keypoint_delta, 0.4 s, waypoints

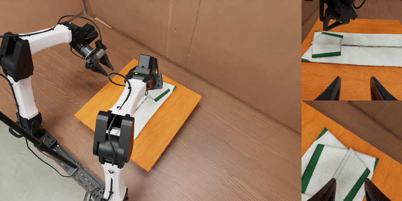R 23 745 570, 30 76 57, 95 -27 -14, 36. L -186 705 601, 74 47 -48, -54 -2 -84, 36. Camera 917, 0 85 53, 100 0 0

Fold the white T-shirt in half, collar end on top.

R582531568355480472356509542 L500500500498500496502500504
